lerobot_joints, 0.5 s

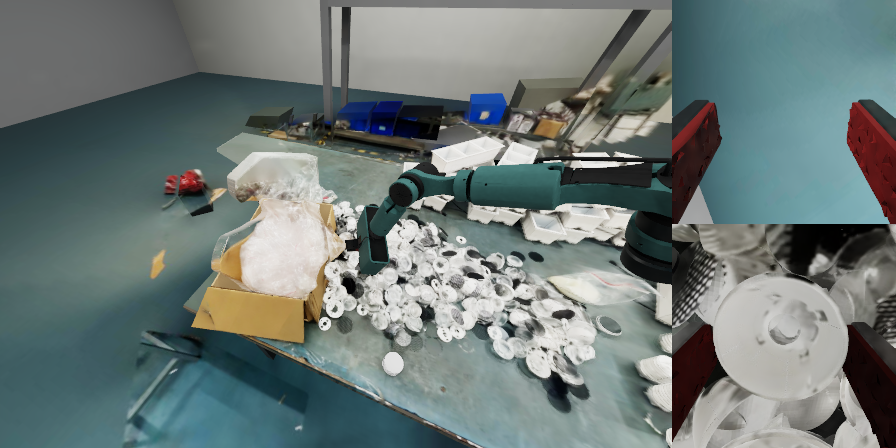R joints 26 94 151 44 -73 49 -46, 751 -65 87, 17 21 -96, 98 1 17, 46. L joints -94 1 54 -136 -54 122 -47, 504 724 290, 7 73 -68, 25 -67 -70, 46. Base. Camera 390 -1 600, 70 0 -72, 0 -100 0
{"right_j1.pos": 25.6, "right_j2.pos": 94.1, "right_j3.pos": 150.8, "right_j4.pos": 43.5, "right_j5.pos": -73.0, "right_j6.pos": 48.6, "right_j7.pos": -46.0, "right_grip.pos": 54, "left_j1.pos": -93.8, "left_j2.pos": 1.1, "left_j3.pos": 54.0, "left_j4.pos": -136.1, "left_j5.pos": -54.4, "left_j6.pos": 121.5, "left_j7.pos": -47.0, "left_grip.pos": 54, "forward.pos": 0.0, "left.pos": 0.0, "turn_left.pos": 0.0}

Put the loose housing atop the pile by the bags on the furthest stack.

{"right_j1.pos": 31.0, "right_j2.pos": 93.4, "right_j3.pos": 152.6, "right_j4.pos": 46.3, "right_j5.pos": -71.7, "right_j6.pos": 52.1, "right_j7.pos": -44.9, "right_grip.pos": 44, "left_j1.pos": -93.8, "left_j2.pos": 1.1, "left_j3.pos": 54.0, "left_j4.pos": -136.1, "left_j5.pos": -54.4, "left_j6.pos": 121.5, "left_j7.pos": -47.0, "left_grip.pos": 52, "forward.pos": 0.0, "left.pos": 0.0, "turn_left.pos": 0.0}
